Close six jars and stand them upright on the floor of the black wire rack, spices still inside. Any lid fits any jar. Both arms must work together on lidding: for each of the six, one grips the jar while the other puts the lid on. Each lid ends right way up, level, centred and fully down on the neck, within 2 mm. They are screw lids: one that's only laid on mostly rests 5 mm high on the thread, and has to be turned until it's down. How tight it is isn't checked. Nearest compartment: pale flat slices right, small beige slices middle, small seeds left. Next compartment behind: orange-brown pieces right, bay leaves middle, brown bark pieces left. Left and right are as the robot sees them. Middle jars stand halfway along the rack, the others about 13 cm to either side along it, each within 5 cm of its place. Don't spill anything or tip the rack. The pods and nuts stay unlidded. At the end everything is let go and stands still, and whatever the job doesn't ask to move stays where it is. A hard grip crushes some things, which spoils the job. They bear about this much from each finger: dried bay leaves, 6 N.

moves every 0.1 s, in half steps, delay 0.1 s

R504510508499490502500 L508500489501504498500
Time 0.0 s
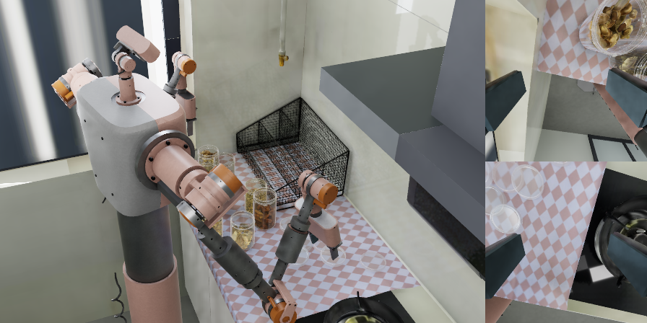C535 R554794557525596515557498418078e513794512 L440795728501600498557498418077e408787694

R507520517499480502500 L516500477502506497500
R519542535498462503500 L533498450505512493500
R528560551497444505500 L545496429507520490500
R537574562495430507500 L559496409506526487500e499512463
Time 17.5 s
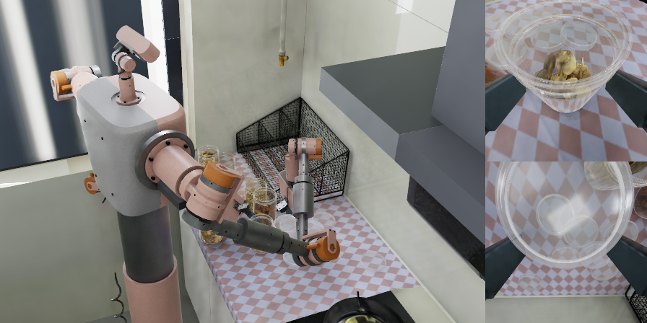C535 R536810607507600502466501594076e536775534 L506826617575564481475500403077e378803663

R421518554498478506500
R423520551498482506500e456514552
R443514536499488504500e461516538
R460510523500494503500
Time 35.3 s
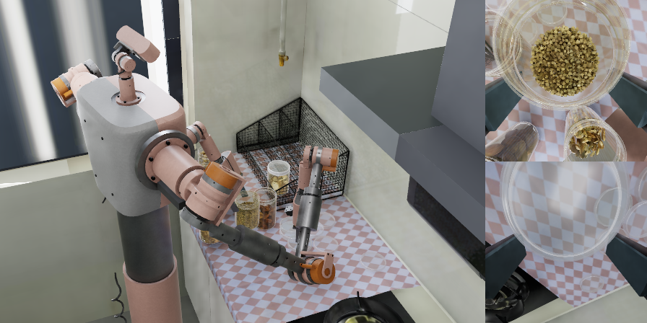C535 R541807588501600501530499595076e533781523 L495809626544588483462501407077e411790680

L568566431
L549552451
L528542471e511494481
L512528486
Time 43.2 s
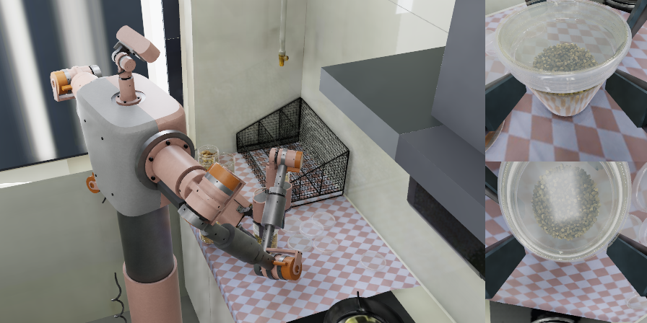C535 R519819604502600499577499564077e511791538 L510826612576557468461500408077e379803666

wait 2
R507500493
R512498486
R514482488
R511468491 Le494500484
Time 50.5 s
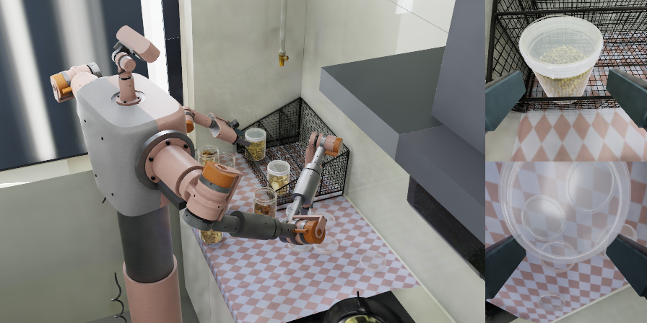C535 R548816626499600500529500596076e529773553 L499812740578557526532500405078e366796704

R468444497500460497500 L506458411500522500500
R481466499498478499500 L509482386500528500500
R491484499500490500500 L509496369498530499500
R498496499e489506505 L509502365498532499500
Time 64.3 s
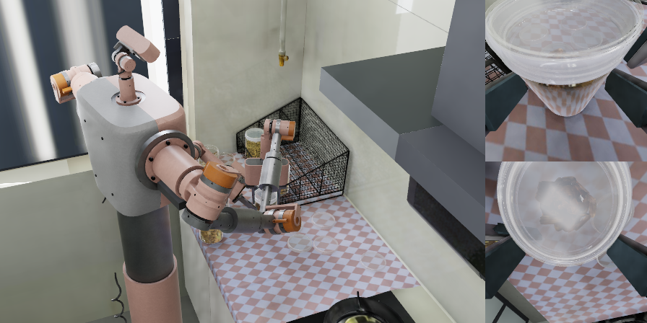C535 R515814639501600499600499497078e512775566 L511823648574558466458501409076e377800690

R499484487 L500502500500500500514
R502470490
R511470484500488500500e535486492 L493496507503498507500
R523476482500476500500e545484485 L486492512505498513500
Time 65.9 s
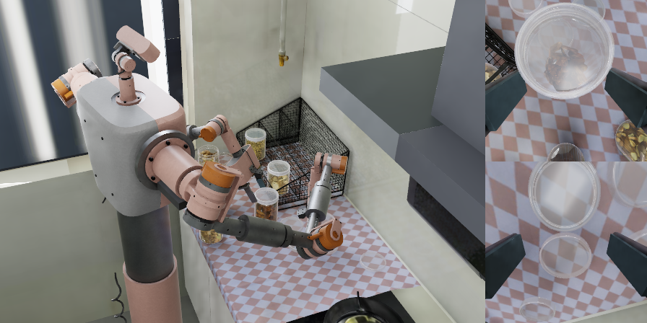C535 R555831616501600501510499600078e540771536 L510814649544587479458500409076e410788692

L500500500500500500489
L499500502500500500494
L500500500500500500494
L500500500500500500494
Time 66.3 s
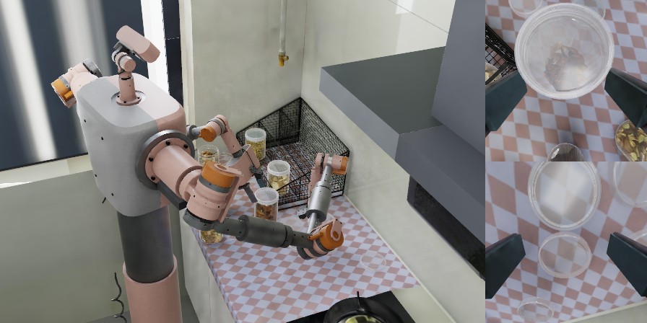C535 R555831616501600501509499600078e540771536 L510814649545587479458500409075e411787692

R499516502 L500480500500500500504
R496530502 L500460500
R496548499 L501418508500498500500
R496560499 L501384516498496499500
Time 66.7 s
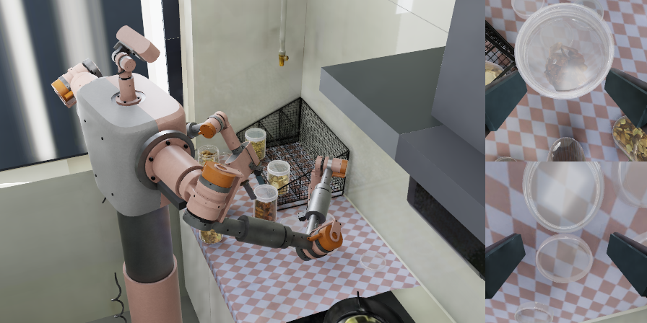C535 R555835616501600502509498600078e539773536 L509809649543588480458500409075e413785693

R491548499e473524503 L508370523500492497500e563442529
R483528500e474522506 L512370528500490497500e567430537
R482512502 L535390544502482497500
R484506501 L555410558501470498500
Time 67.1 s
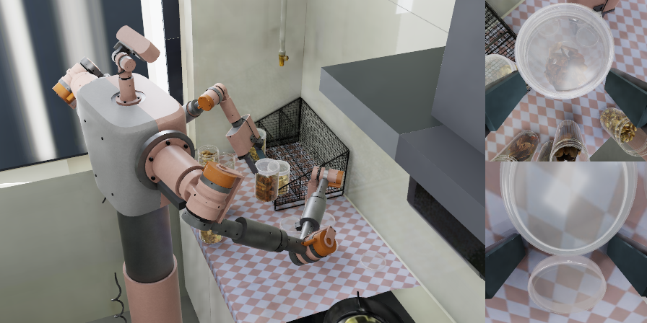C535 R553844616501600500509499600078e535777535 L512783655545587483465499406075e425774697

R490502500 L576440573500460500500e550426530
R493500500 L592462584500454500500e545424537
R497500500497500500494 L595482598503452500500
R500500500499500502494 L593496601503450500500
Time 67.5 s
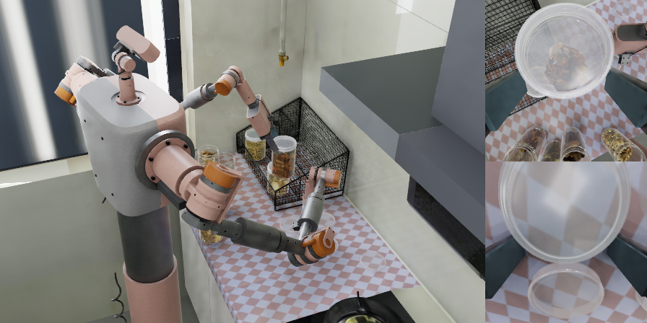C535 R551844616501600500509499600077e534777536 L528773671549587497496499400075e436760701

R500500500500500500489 L581506591502456501500e529442515
R500500500500500500494 L570510581500460500500e525438520
R500500500500500500494 L546506559503474500500
R500500500500500500494e492508501 L526504536502484501500
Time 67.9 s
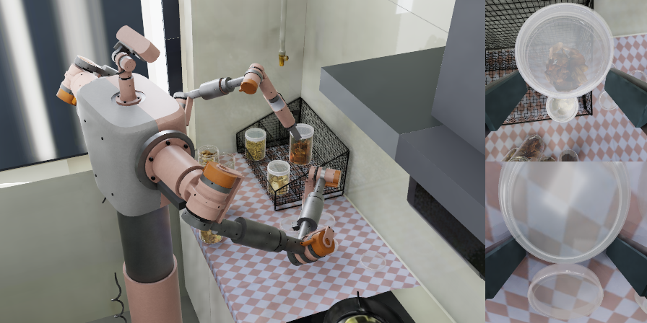C535 R551844616501600500508500600076e534777536 L544774689547587513527499404075e441749703

R500500500500500500504e492508501 L512502514500492500500e505478513
L505498503e501484516
hold
hold
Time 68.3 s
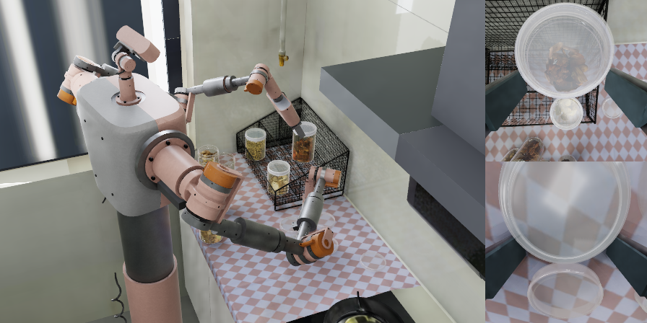C535 R551844616501600500509500600076e533778536 L546774692546587516532500405075e443745704

hold
hold
R500482500 L500510500
R501464498 L502522501
R485434494 L502544504
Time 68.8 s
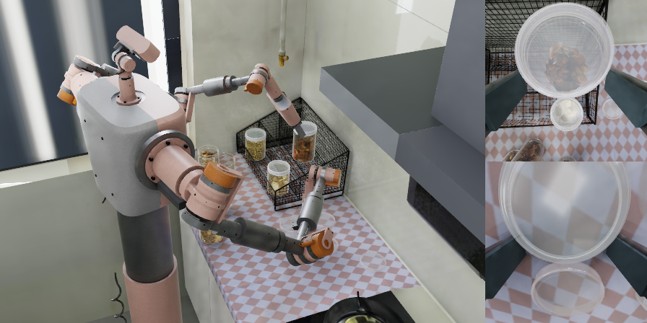C535 R551842616501600500508500600076e533778536 L547774692547587516532500405075e442746705

R465410490501496498500 L500562503e485518514
R450398487501492498500 L499578502e481524513
R443394484501492498500 L498586503
R444404485503492500500e493498517 L496588502
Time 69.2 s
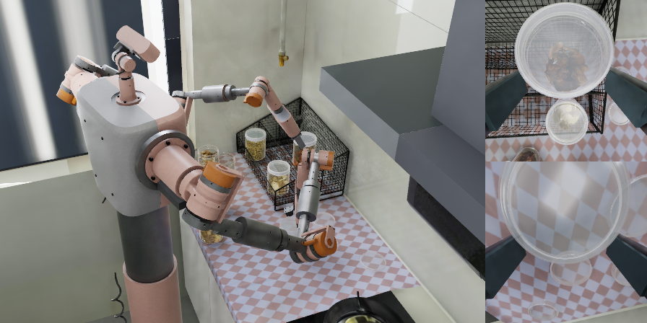C535 R542823613501600499506500600077e535776537 L547788692547587516532500405075e439751706

R449414489503494500500e488500524 L497586500
R465442495 L498566499
R480464498500496500500 L498548499
R491484499 L500528500
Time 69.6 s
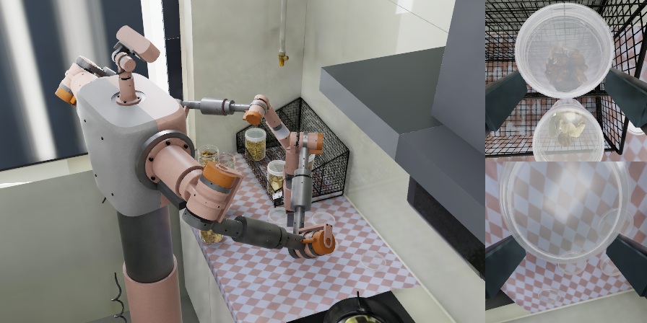C535 R533808611501600500502500600076e534775540 L547804692547587516532500405075e436757705

R497494500 L500516500
L500508500
Re492506501
Re492506501
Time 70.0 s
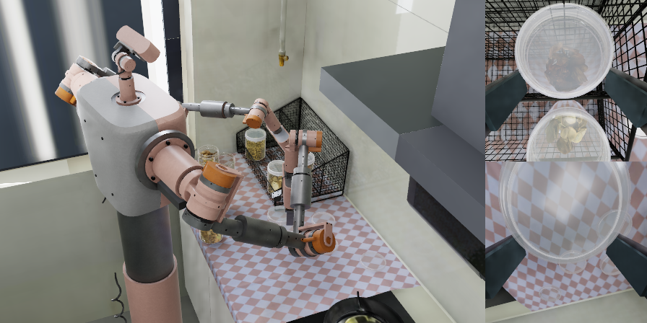C535 R533807610501600500502500600076e535774541 L547806692547587516532500405075e435759704

hold
hold
hold
L500500500500500500514
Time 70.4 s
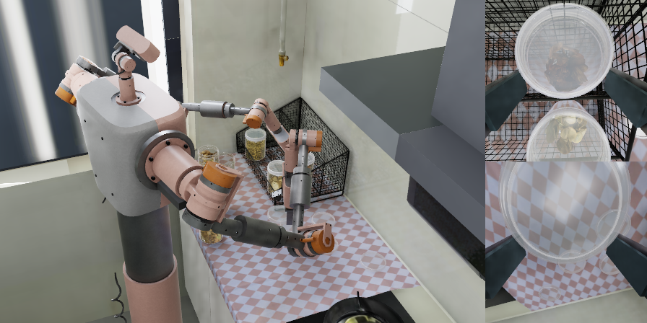C535 R533807611501600500502500600076e534775541 L547806692547587516532500405075e435759704

hold
hold
hold
hold
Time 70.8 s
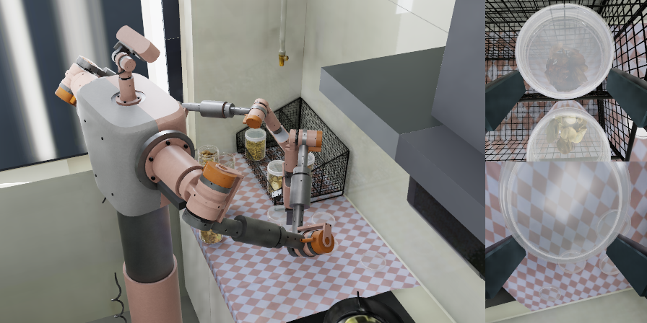C535 R533807611501600500502500600076e534775541 L547806692547587516532500405078e435759705

hold
L488478496
L474456492
L459456481499506502500
L449466472498512503500
L422482450498522506500
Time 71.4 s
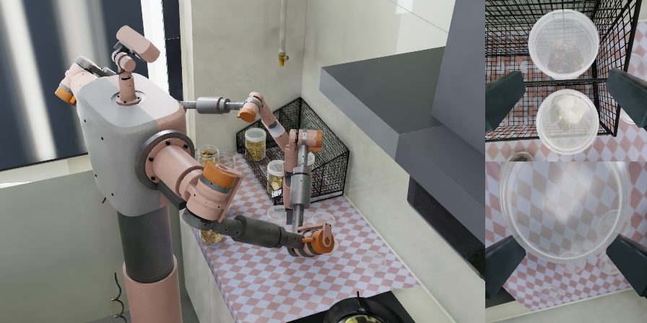C535 R533807611501600500502500600076e534775541 L541799690546587514530500405078e433760707

L401494433499532509500e456552503
L391500426499534509500e453558494
L391500421497532508500
L390502423499534509500
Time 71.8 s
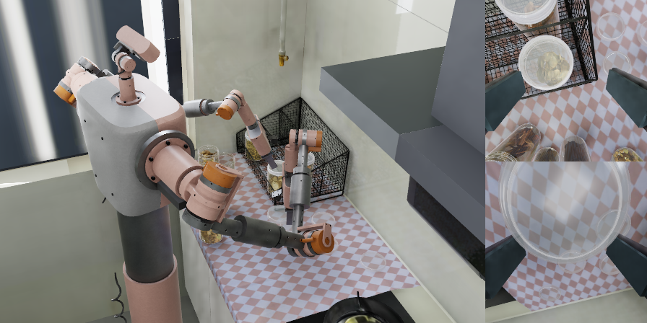C535 R533807611501600500502500600076e534775541 L520797676543590504508500400078e425768708

L389504425500536510500
L392512427500536510500e464552468
L394518425500534510500e463560452
L394526421499532509500
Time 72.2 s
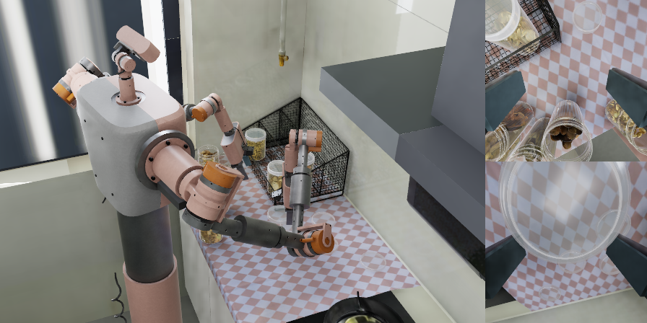C535 R533807611501600500502500600076e534775541 L497800661535594494482501402078e418776706

L396530425501534508500
L396530429504534508500e457550450
L394532428504534508500e447564422
L405530431501528508500
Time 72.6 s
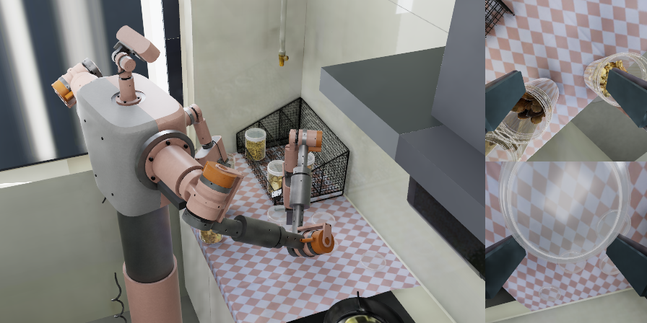C535 R533807611501600500502500600076e534775541 L475806646527596489458502409078e409786697

L416526439501524508500
L442518457499514504500
L463510469498508503500
L483504486
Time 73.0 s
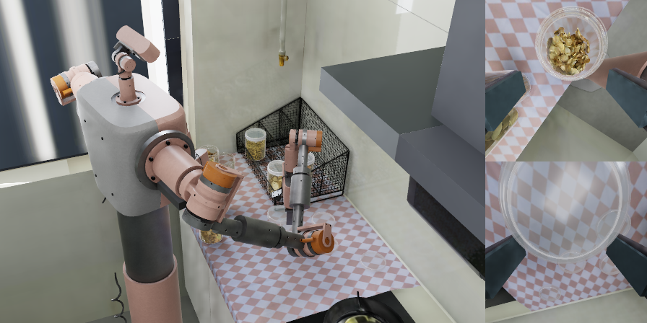C535 R533807611501600500502500600076e534775541 L460810635521597487443501418078e398797677

L496500495
hold
hold
L501516498
L503532500
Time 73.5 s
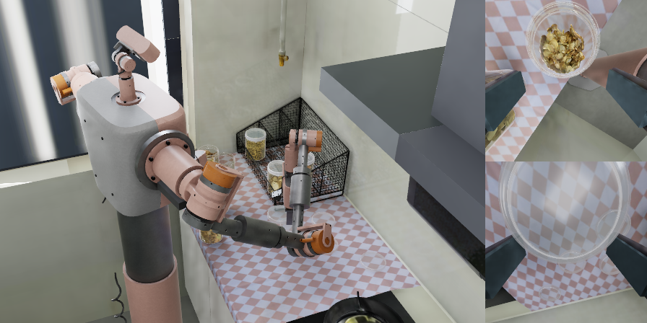C535 R533807611501600500502500600076e534775541 L459811634521597486443500418078e396798674

L503550500
L505562496e455514488
L507548493e467512474
L511530488
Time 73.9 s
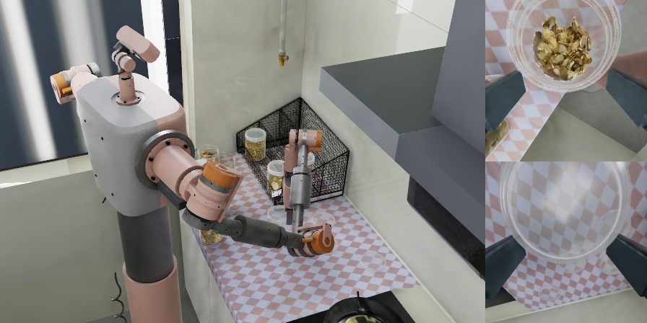C535 R533807611501600500502500600076e534775541 L460821633520597486442500418078e390800674

L514514490
L512506494
L505502496e498502482
Le494502484
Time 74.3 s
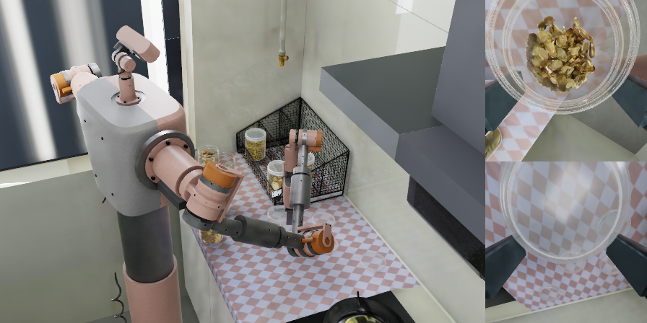C535 R533807611501600500502500600076e534775541 L463824631520597486443500418078e389800671

L500500500500498500494
L500500500500500500494
L500500500500500500489
L500500500500500500494
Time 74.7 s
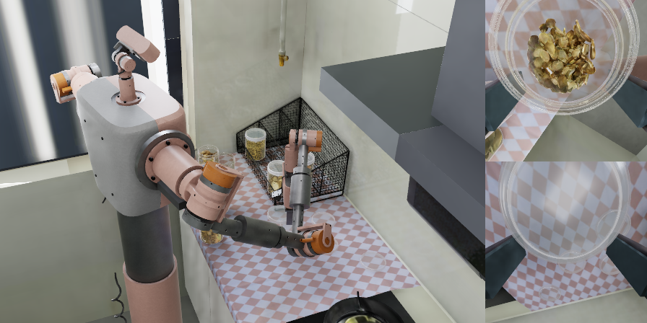C535 R533807611501600500502500600076e534775541 L463824631521597486443500418077e389800670

L500500500500500500494
L500500500500500500494
L500500500500500500504
hold
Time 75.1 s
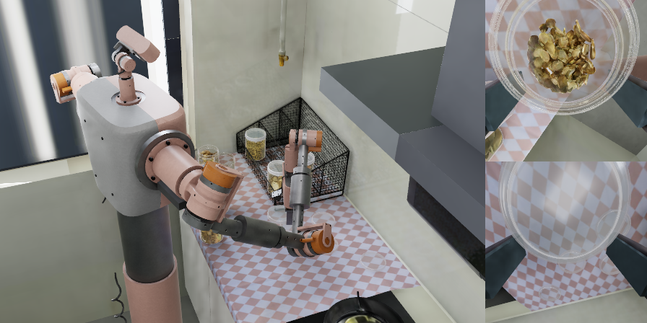C535 R533807611501600500502500600076e534775541 L463824631521597486443500418077e389800670

hold
L504488501
L509478501500496500500
L546478501500482500500
L582482501500470497500
L609488501500462497500
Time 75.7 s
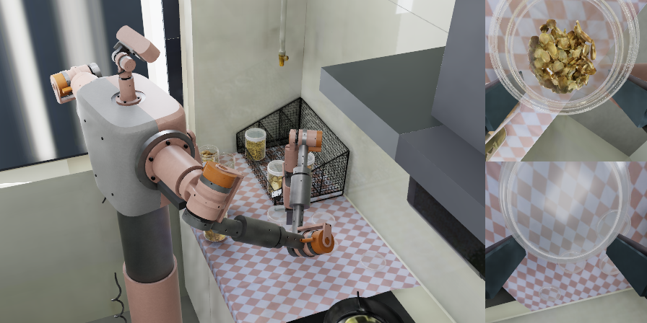C535 R533807611501600500502500600076e534775541 L469821632521597488450500413077e395798667

L619496501500458500500
L615502500500460500500
L609504505503466500500
L571510506503478500500
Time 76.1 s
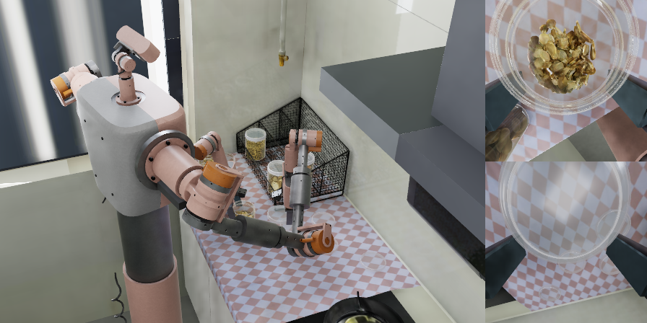C535 R533807611501600500502500600076e534775541 L493820632524597494481499402077e411791669

L539516508503490500500
L515518503
L503516502
L500508500
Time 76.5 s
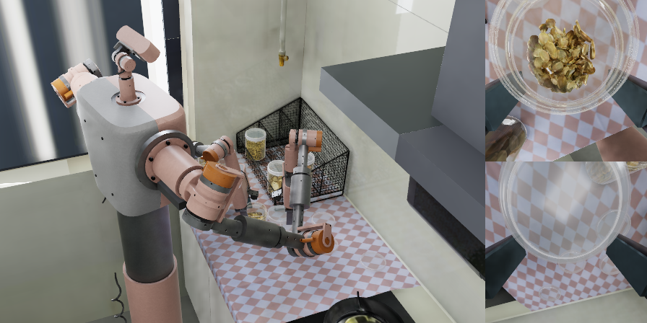C535 R533807611501600500502500600076e534775541 L500823632525597497488500401077e419785675

hold
hold
hold
L500500500500500500514
hold
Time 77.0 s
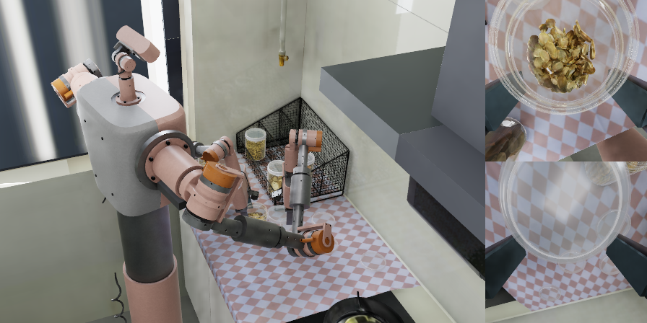C535 R533807611501600500502500600076e534775541 L500824632525597497488500401077e419785675

hold
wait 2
R488504514500490500500 L494500501499500494500
R476508527500478500500 L489500502499500487500
R451516559500454500500 L489506502496500461500
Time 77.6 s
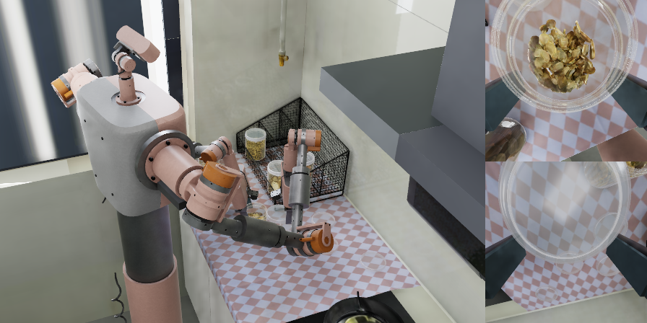C535 R531807612501600501497499600076e533774543 L500823632528596497488500401078e415788675

R429520584500434500500 L493510503493500437500
R423522585498436499500 L486516502491502433500e296582484
R428524579500442497500e460488567 L486518500491500433500e293558485
R448520556500460500500e464498548 L493520500493498451500
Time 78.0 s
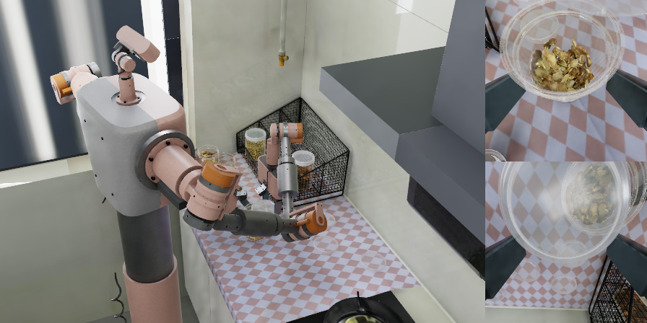C535 R518811629501600501453499588076e529771554 L501824632568573492488500401078e387800677

R464514534500478500500 L498520499497500469500
R485506514500490500500 L509508501499500484500e449506457
R495502504 L510504500e474504443
L507500497
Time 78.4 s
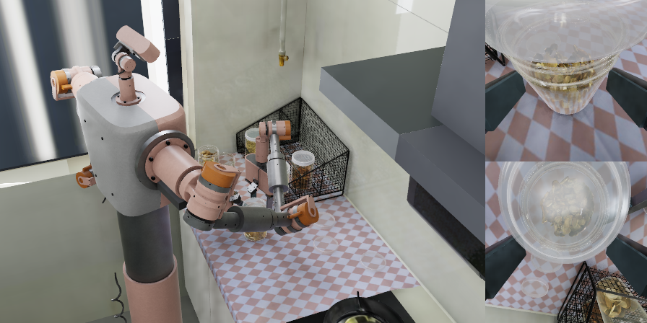C535 R511813635501600501440499580076e525771560 L501827632581557490487501401078e368804674

hold
L500502500500500500494
L500500500500500500494
L499500502500500500489
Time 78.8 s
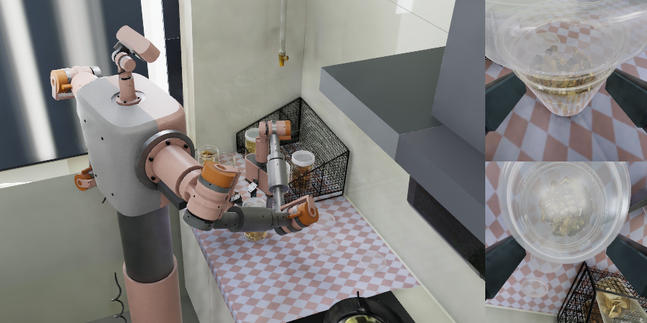C535 R511814635501600501440499580076e525771560 L502826632581557490488500401077e367804670

L500500500500500500494
L500500500500500500494
L500500500500500500494
L500500500500500500504
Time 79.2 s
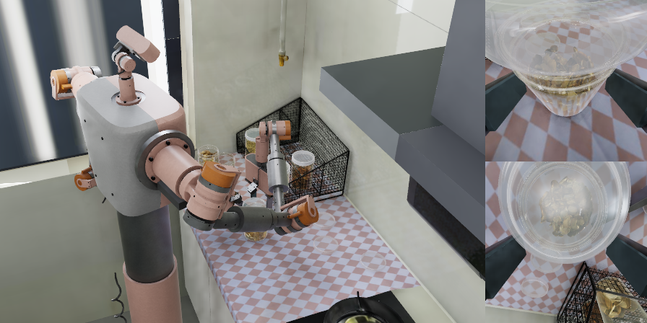C535 R511814635501600501440499580076e525771560 L502826632581557490488500401076e367804670

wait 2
R504508498
R506514495
R505510496
R501504498
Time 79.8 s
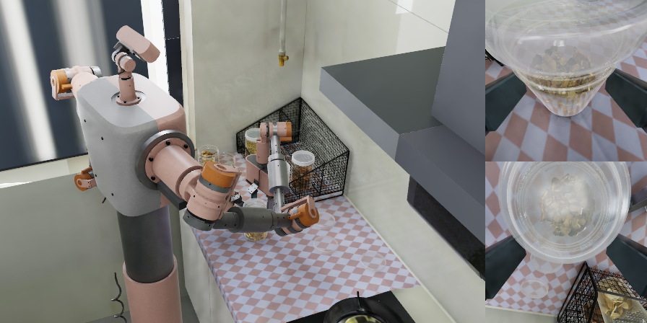C535 R512815635500600502440499580076e525771560 L502826632581557490488500401076e367804670

hold
hold
R500506500
R498514499
R498516499
